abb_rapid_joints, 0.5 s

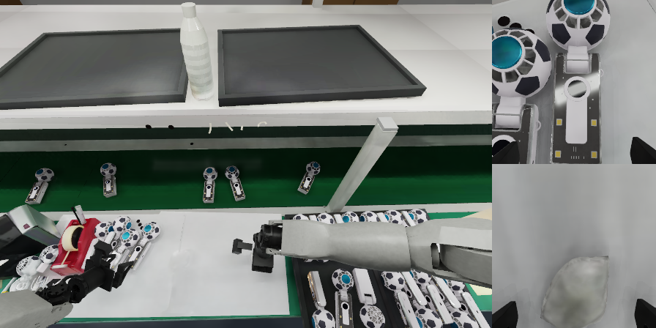R joints -52 -30 102 92 -34 -55 16, 401 13 29, 1 14 -99, 100 -9 0, 75. L joints 5 84 -65 -98 70 -12 -3, 373 479 80, 66 -25 -71, -34 -94 1, 70. Torso joints -170. Base. Camera 160 59 862, 63 0 -78, 0 -100 0
T_ROB_R: MoveAbsJ [-51.7,-30.0,101.6,92.1,-34.0,-54.5,15.6], vmax, fine, tool0;
T_ROB_R: g_MoveTo 75.2;
T_ROB_L: MoveAbsJ [4.6,84.0,-64.9,-98.4,69.7,-12.0,-3.0], vmax, fine, tool0;
T_ROB_L: g_MoveTo 69.9;
Set_torso [-170.0];
Set_base [0.0,0.0,0.0];

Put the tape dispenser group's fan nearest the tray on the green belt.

T_ROB_R: MoveAbsJ [-51.8,-30.0,101.9,92.1,-34.6,-54.5,14.9], vmax, fine, tool0;
T_ROB_R: g_MoveTo 75.8;
T_ROB_L: MoveAbsJ [5.7,79.8,-64.5,-93.6,67.1,-10.2,-1.7], vmax, fine, tool0;
T_ROB_L: g_MoveTo 60.5;
